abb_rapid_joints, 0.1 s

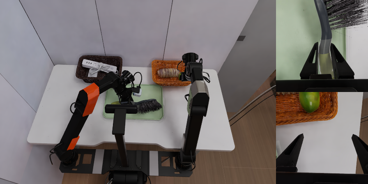R joints 0 112 -112 60 -16 -3, 418 -374 175, 44 -28 -85, -7 -96 28, 95. L joints -45 129 -122 64 -17 48, 287 -22 90, -4 -41 -91, -100 9 1, 22. Camera -305 -75 1090, 56 1 -83, 3 -100 0
T_ROB_R: MoveAbsJ [0.0,112.5,-111.9,60.0,-15.6,-3.1], vmax, fine, tool0;
T_ROB_R: g_MoveTo 95.3;
T_ROB_L: MoveAbsJ [-45.2,128.9,-122.1,63.8,-17.2,48.2], vmax, fine, tool0;
T_ROB_L: g_MoveTo 21.7;

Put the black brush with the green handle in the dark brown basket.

T_ROB_R: g_MoveTo 96.8;
T_ROB_L: MoveAbsJ [-44.6,128.5,-123.4,65.2,-16.3,49.2], vmax, fine, tool0;
T_ROB_L: g_MoveTo 0.0;
